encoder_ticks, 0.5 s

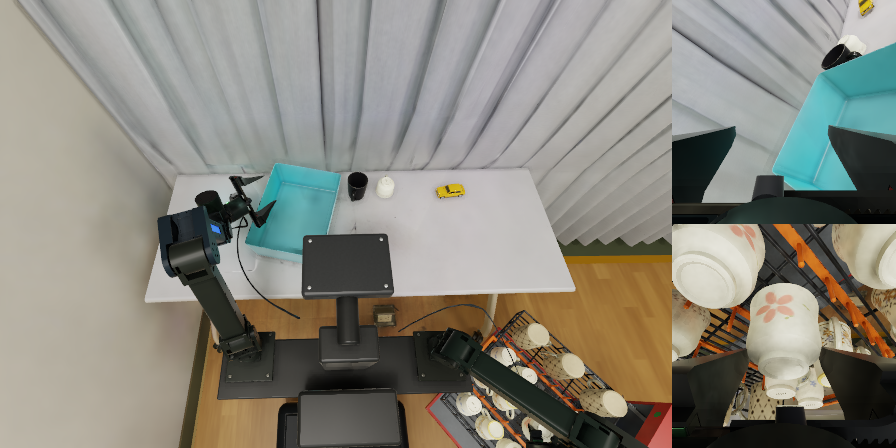R joints -131 163 105 -48 -21 -129, -198 -586 -93, 46 -4 -89, 8 100 -1, 63. L joints 17 117 48 48 63 -110, 449 231 205, 69 -71 -16, -53 -34 -78, 84. Camera -84 23 993, 47 0 -88, 0 -100 0
562,3908,3239,1503,1814,585,63,2242,3384,2599,2591,2765,799,84

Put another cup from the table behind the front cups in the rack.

561,3953,3265,1497,1799,580,22,2242,3384,2599,2591,2765,799,84
